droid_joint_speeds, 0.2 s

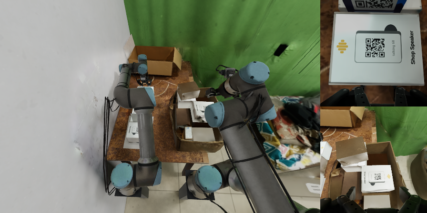R joints -73 -54 -113 -76 83 -163, 373 -282 429, 47 1 -88, -2 -100 -2, 87. L joints -82 -147 -42 -89 91 8, 815 201 70, -14 0 -99, 0 100 0, 49. Camera -126 3 962, 62 4 -78, 4 -100 -2

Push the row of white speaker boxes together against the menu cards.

[0.00, 0.00, 0.00, 0.00, 0.00, 0.00, 0.00, 0.01, 0.13, -0.25, 0.12, 0.00, 0.01, 0.43]
